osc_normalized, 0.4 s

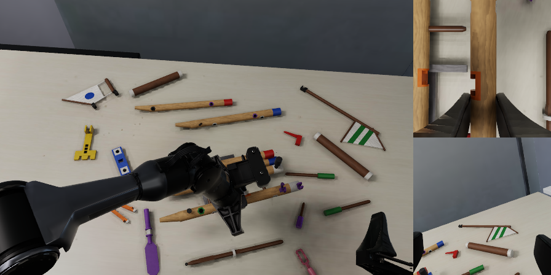R 177 -328 228, 98 -19 -2, -19 -93 -32, 97. L 265 -68 86, 15 -35 -92, -94 -35 -2, 21. Camera -8 -31 734, 55 6 -83, 10 -99 0

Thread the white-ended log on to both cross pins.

[0.000, 0.000, 0.000, 0.000, 0.000, 0.000, -1.00, -0.049, -0.010, -0.313, 0.056, 0.049, -0.015, 1.00]
